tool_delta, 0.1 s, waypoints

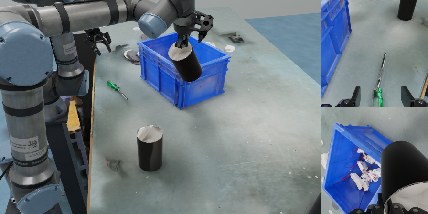R 97 452 996, 12 82 56, -39 56 -73, 6. L -289 638 1305, 51 64 -58, -75 0 -66, 60. Camera 839, 0 61 79, 100 0 0

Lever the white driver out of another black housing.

R524597522468492510494 L514501486500500500501
